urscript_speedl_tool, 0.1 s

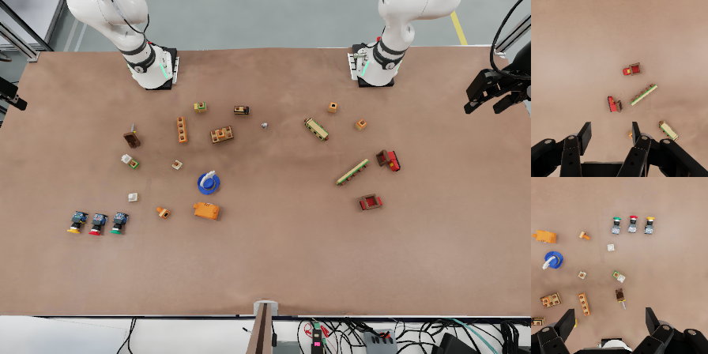R -584 434 321, 0 100 3, -100 0 1, 89. L 447 434 303, 3 100 -3, -100 3 3, 56. Camera 928, -2 94 33, 100 2 0

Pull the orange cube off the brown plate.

speedl(in_tool([0.000, 0.000, 0.000, 0.00, 0.00, 0.00]), a=5) # right
rq_move(0) # right
speedl(in_tool([-0.022, 0.099, 0.052, 0.02, 0.02, 0.20]), a=5) # left
rq_move(103) # left
